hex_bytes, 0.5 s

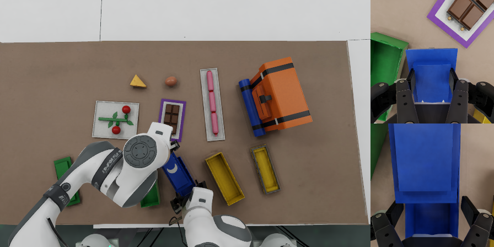R -1 833 -154, -17 94 29, 86 0 50, 87. L -88 766 -21, 3 100 -5, 87 0 49, 50. Camera 870, -1 99 12, 100 1 0

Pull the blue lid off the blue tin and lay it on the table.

8068007338007FD800000A6E5B26A782278B951E24
